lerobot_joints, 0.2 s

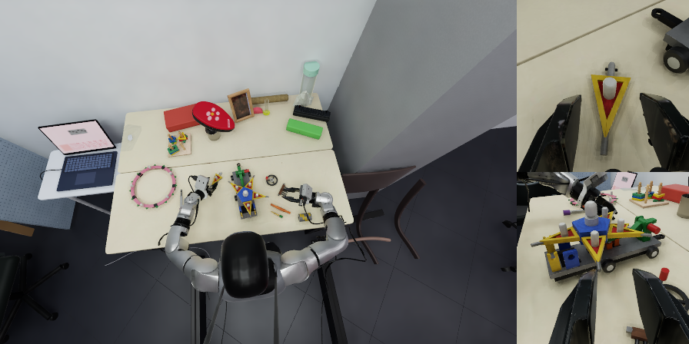R joints -41 -73 68 27 87 -35 73, 287 -164 121, 28 95 -13, 96 -29 0, 27. L joints -48 53 -44 24 -55 17 -18, 406 166 41, 75 -43 -51, -50 -87 0, 44. Camera 45 -41 994, 38 -2 -93, -9 -100 -2
{"right_j1.pos": -41.0, "right_j2.pos": -72.9, "right_j3.pos": 68.1, "right_j4.pos": 27.3, "right_j5.pos": 86.6, "right_j6.pos": -34.8, "right_j7.pos": 72.7, "right_grip.pos": 33, "left_j1.pos": -47.5, "left_j2.pos": 52.7, "left_j3.pos": -43.6, "left_j4.pos": 23.7, "left_j5.pos": -55.5, "left_j6.pos": 16.8, "left_j7.pos": -18.0, "left_grip.pos": 54}

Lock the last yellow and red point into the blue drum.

{"right_j1.pos": -41.0, "right_j2.pos": -72.9, "right_j3.pos": 68.1, "right_j4.pos": 27.3, "right_j5.pos": 86.6, "right_j6.pos": -34.8, "right_j7.pos": 72.7, "right_grip.pos": 32, "left_j1.pos": -47.8, "left_j2.pos": 52.5, "left_j3.pos": -43.8, "left_j4.pos": 24.2, "left_j5.pos": -55.3, "left_j6.pos": 16.6, "left_j7.pos": -18.2, "left_grip.pos": 54}
